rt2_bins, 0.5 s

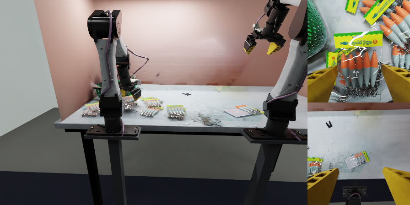R 281 -357 318, 46 -1 -89, 0 -100 2, 94. L 308 306 65, 24 -11 -96, -50 -86 -2, 93. Camera -519 126 329, 94 4 -33, 5 -100 0

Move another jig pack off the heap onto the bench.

0 128 128 128 128 128 128 0 128 128 128 128 128 129 0
